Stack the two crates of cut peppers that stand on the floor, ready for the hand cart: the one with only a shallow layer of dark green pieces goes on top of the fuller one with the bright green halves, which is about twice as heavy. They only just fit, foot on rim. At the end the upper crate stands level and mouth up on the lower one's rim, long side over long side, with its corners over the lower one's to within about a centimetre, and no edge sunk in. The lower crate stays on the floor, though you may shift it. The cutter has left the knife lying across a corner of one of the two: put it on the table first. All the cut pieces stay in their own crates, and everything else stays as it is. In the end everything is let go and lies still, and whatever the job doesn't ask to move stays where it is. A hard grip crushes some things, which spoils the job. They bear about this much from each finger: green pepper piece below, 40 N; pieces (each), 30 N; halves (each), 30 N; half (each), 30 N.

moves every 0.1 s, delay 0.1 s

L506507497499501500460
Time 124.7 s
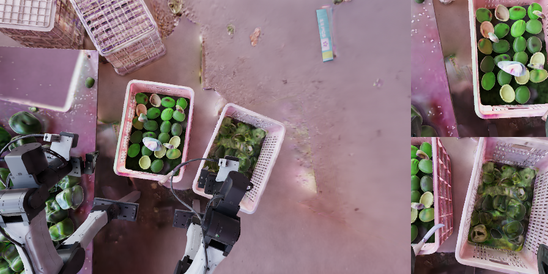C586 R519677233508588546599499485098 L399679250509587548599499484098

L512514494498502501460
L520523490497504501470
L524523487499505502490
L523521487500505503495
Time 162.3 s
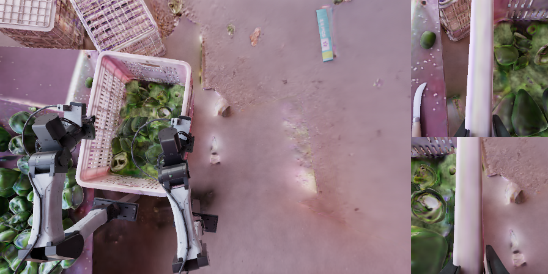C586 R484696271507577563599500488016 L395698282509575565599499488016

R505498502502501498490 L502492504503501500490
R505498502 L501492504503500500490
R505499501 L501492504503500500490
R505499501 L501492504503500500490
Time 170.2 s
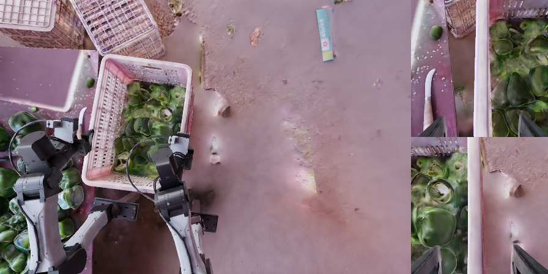C586 R482687257507576564599502487057 L394689269507575566599502487056

hold
hold
hold
hold
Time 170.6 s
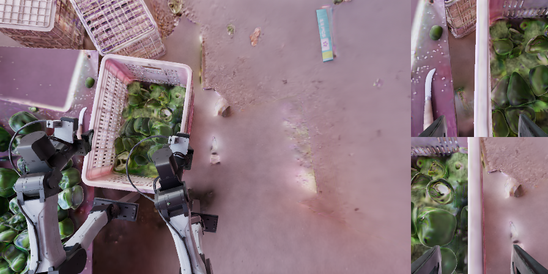C586 R482687257507576564599502487057 L394689269507575566599502487056

hold
hold
hold
hold
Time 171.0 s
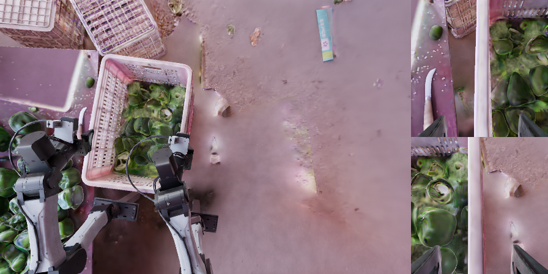C586 R482687257507576564599502487057 L393689269507575566599502487056

hold
hold
hold
hold
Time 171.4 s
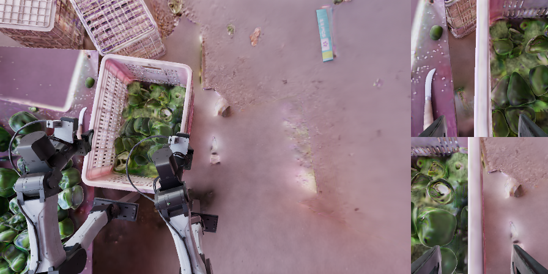C586 R482687257507576564599502487057 L393689269507575566599502487056

done
